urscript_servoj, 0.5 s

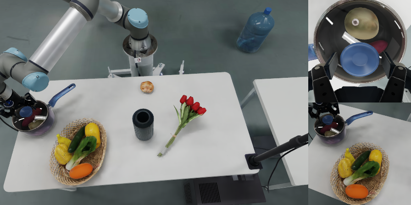R joints 82 -132 -63 -75 90 -69, 734 -241 118, -1 0 -100, 86 -50 -1, 74. Camera 855 470 960, -44 -18 -88, -40 91 1
servoj([1.4253, -2.2952, -1.1012, -1.3062, 1.5781, -1.1956])
rq_move(40)

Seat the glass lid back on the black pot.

servoj([1.4257, -2.2762, -1.0556, -1.3707, 1.5781, -1.1952])
rq_move(0)
